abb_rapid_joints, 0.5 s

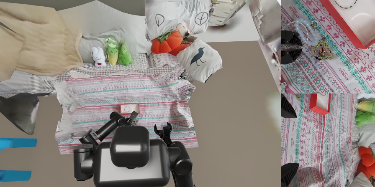R joints 47 -10 2 -117 -5 9 3, 277 -230 165, 83 12 -54, 14 -99 -1, 94. L joints -22 17 -55 -85 61 72 38, 284 43 42, 9 -7 -99, -62 -79 -1, 5. Camera 17 -37 1486, 38 -2 -92, -5 -100 0
T_ROB_R: MoveAbsJ [46.6,-10.4,1.8,-116.6,-5.2,8.6,2.7], vmax, fine, tool0;
T_ROB_R: g_MoveTo 94.4;
T_ROB_L: MoveAbsJ [-22.1,17.5,-54.8,-85.2,61.3,72.4,38.0], vmax, fine, tool0;
T_ROB_L: g_MoveTo 5.5;

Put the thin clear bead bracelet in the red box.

T_ROB_L: MoveAbsJ [-23.4,19.4,-51.9,-90.6,74.4,77.0,49.2], vmax, fine, tool0;
T_ROB_L: g_MoveTo 0.0;
